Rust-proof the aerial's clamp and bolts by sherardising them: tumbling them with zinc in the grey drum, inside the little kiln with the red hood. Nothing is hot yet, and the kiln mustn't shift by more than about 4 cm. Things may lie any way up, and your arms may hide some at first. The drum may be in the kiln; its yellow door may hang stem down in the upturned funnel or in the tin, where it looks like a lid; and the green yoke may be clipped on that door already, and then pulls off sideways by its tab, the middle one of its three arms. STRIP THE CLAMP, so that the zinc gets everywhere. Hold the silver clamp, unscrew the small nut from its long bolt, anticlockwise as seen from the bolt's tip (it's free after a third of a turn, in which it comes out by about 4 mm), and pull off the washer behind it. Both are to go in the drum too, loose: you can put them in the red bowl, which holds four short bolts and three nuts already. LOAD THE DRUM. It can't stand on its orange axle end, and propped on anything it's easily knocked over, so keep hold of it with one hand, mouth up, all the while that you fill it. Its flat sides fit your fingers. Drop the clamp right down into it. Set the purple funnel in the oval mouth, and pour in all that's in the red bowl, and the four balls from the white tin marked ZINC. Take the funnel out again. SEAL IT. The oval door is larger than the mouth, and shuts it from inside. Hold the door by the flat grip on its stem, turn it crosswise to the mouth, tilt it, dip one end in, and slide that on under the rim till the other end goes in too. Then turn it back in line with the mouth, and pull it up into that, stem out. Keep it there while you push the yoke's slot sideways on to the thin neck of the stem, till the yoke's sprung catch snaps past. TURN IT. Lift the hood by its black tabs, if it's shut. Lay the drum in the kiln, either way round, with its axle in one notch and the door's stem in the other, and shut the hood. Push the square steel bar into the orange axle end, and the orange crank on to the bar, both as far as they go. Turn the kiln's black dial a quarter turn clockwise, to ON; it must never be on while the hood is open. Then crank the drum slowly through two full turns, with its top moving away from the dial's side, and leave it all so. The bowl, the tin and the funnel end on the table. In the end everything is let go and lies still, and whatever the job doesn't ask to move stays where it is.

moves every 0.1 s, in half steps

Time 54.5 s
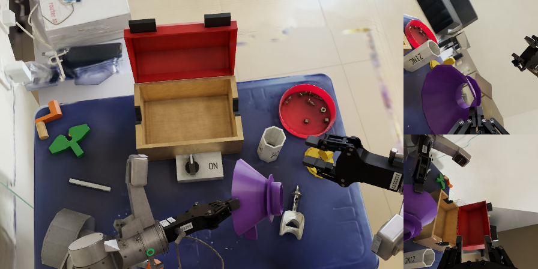C569 R541676314411525539497413549035e638635222 L517705298590515540533415459003e421699199

R522484498473518511500e499486468 L523498488526520517498
R522488498473518513500e499482468 L523496490529520515498
R521496492471516511500 L523496488529522515498
R521496492471516513500 L521500490528520517498
R521494492472516515500 L521498490529520515498
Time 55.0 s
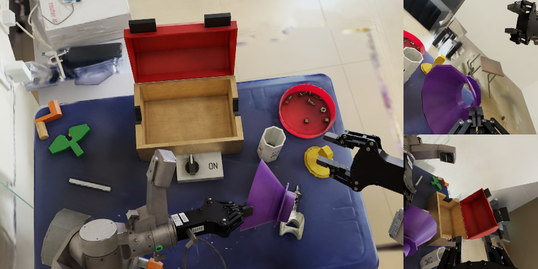C569 R547673314415525546517430569035e637633214 L523704295594520528534434433003e415696209

R519498490472514515500 L523500488527520515498
R517498490472514517500 L523502490527520515498
R517500490472514519500 L523500490529520515498
R515502489474514520500 L521502490528520517498
R515506489474512520500 L521502490529520515498
